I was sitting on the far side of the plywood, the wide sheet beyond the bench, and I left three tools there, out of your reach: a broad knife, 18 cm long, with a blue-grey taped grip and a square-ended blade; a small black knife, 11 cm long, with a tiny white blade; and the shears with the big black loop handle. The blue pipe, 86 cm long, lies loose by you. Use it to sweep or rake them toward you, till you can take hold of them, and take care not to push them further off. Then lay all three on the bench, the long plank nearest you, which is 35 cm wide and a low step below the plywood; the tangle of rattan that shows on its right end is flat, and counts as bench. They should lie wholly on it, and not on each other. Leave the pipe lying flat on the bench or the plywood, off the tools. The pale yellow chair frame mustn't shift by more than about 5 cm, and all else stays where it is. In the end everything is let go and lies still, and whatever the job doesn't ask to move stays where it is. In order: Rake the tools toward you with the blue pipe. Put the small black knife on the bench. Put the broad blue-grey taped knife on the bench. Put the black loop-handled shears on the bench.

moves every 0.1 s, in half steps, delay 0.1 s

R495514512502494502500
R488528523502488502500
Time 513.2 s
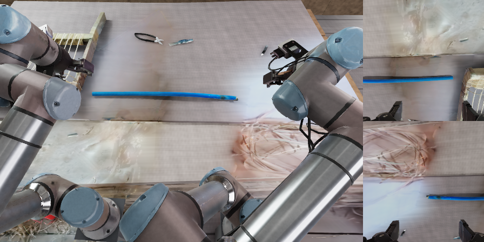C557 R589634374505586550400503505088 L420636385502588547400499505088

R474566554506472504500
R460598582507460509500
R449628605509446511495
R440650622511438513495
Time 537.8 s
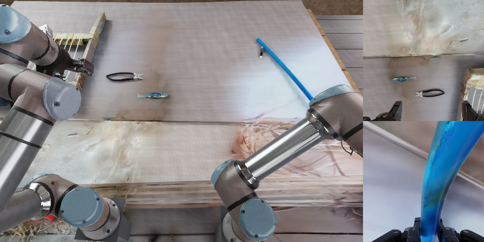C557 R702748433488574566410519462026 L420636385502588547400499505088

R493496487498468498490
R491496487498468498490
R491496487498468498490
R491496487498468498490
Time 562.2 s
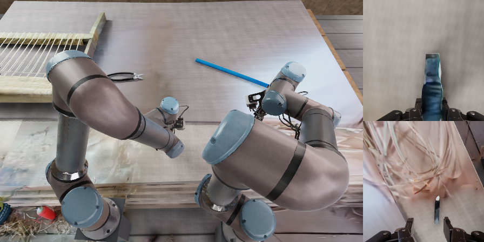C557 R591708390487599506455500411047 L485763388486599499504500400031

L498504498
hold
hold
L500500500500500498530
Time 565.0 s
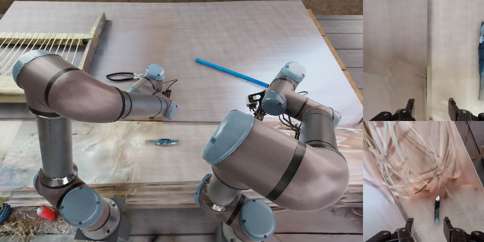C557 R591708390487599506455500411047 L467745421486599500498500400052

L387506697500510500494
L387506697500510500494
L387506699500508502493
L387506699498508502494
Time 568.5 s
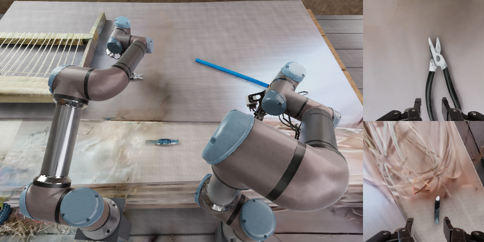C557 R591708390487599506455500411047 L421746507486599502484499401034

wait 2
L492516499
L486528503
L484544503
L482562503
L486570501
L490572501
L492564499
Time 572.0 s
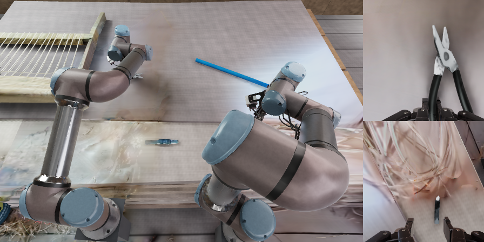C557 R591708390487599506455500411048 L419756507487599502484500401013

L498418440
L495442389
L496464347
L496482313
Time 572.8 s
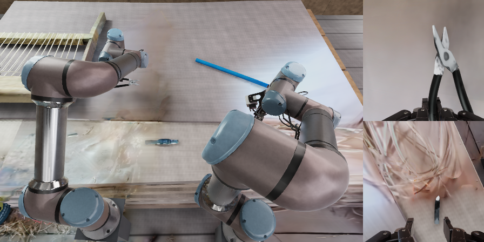C557 R591708390487599506455500411048 L417745477487599502484500401013

L493508269
L493508269
L491508269
L491510269
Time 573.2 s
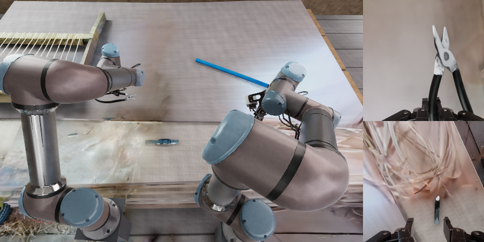C557 R591708390487599506455500411048 L416745449487599502484500401013

L491510269
L491510269
L493510271
L494524295
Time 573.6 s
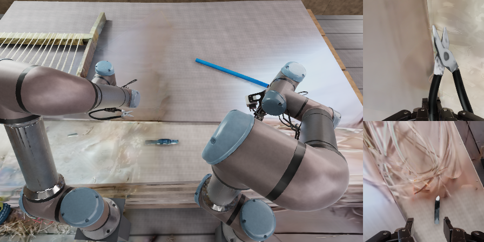C557 R591708390487599506455500411048 L415746422487599502484500401013

L494538321
L497564371
L498586416
L499588452
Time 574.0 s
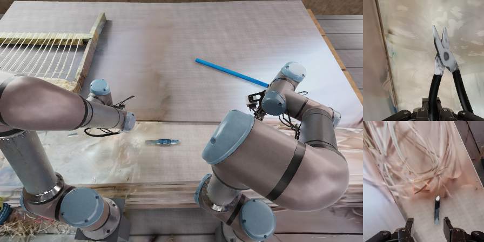C557 R591708390487599506455500411048 L414750400487599503484501401013

L500588474
L501568486
L501552492
L500534494
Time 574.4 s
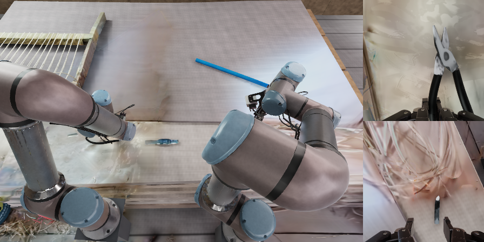C557 R591708390487599506455500411048 L414760396487599503484501401013

L500522496
L500514498
L500510498
L500506498
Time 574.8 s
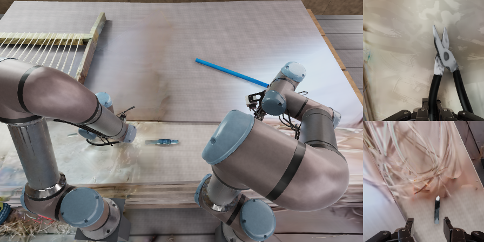C557 R591708390487599506455500411048 L414762395487599503484501401013

hold
hold
hold
hold
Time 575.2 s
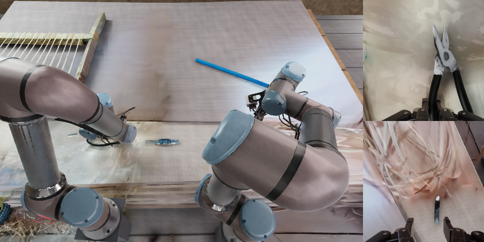C557 R591708390487599506455500411048 L414763395487599502484500401013

L502498502500500500520
L502498502500500500520
L502498502500500500520
L500498500500500500520
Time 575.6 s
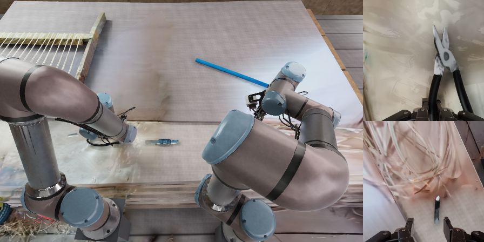C557 R591708390487599506455500411048 L414763395487599502484500401016

L500498500500500500513
hold
hold
hold
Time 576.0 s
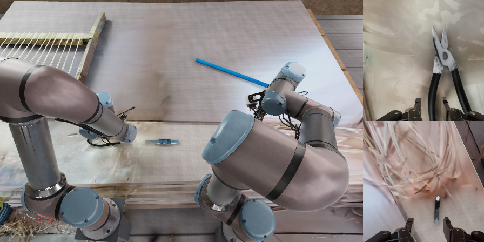C557 R591708390487599506455500411048 L414763395487599502484500401032

L500488500
L500474500
L500438500
L500404500
L500370500
L500348500
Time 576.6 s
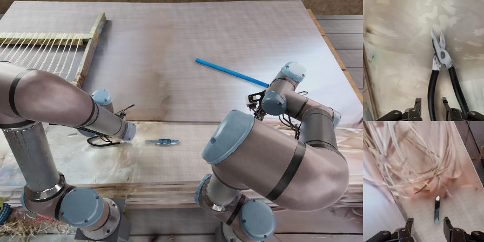C557 R591708390487599506455500411048 L414757395486599502484500401032

L500334498
L498326498
L498328498
L498330498
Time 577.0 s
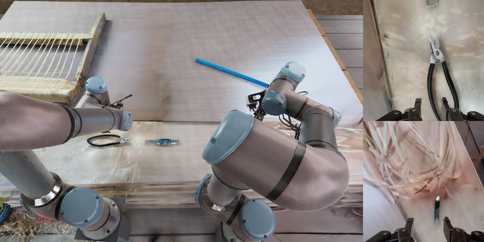C557 R591708390487599506455500411048 L414737395487599502484500401032

L498360498
L498388498
L498426498
L500456498
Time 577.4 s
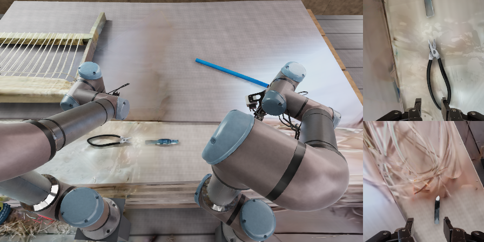C557 R591708390487599506455500411048 L414720395487599502484500401032

L500478500
L500490500
L500496500
hold
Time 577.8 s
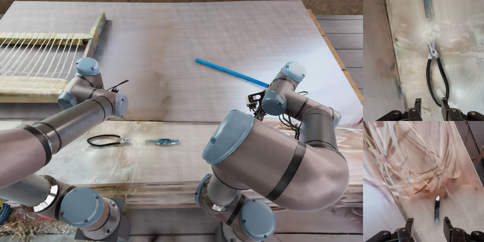C557 R591708390487599506455500411048 L414716395487599502484500401032

hold
hold
hold
hold
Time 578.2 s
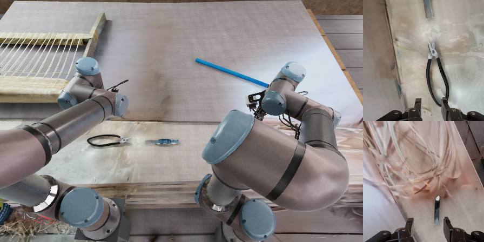C557 R591708390487599506455500411048 L414716395487599502484500401032

hold
hold
hold
hold
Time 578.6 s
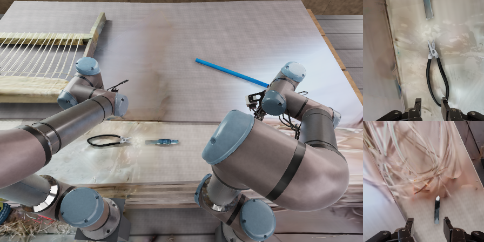C557 R591708390487599506455500411048 L414716395487599502484500401032

hold
hold
hold
hold
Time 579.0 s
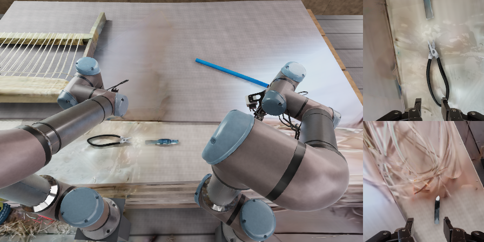C557 R591708390487599506455500411048 L414716395487599502484500401032

done
